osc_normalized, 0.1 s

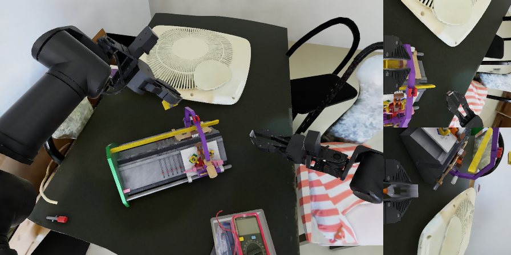R 532 -210 88, 65 67 -36, 76 -62 22, 22. L 607 65 257, 11 -63 -77, -96 -25 7, 14. Camera 142 78 750, 57 -8 -82, -13 -99 0

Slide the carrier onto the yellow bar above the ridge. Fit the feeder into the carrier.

[-0.021, 0.017, -0.009, 0.017, -0.002, -0.012, 1.00, -0.008, -0.040, -0.004, -0.007, 0.005, -0.012, 1.00]
